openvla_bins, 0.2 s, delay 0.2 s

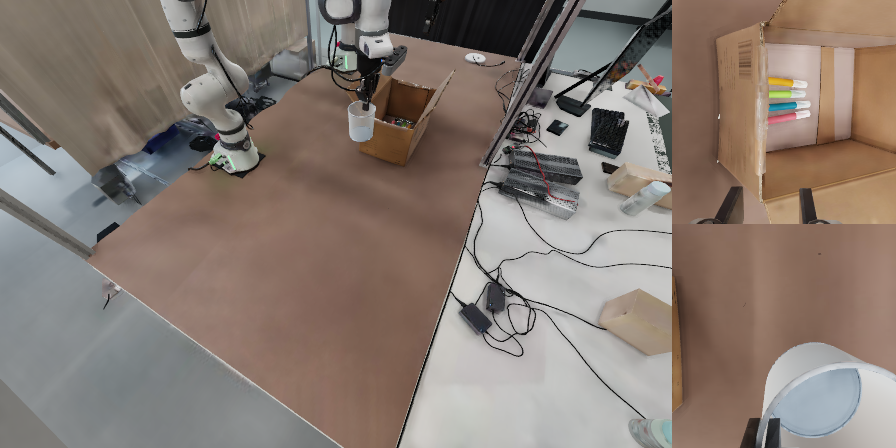R 101 -392 887, 3 60 80, -50 70 -51, 7. L 394 -841 1161, -24 87 42, -40 31 -86, 34. Camera 849, -1 -58 -82

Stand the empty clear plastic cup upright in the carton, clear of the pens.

141 112 139 129 128 128 1 128 128 128 128 128 128 100
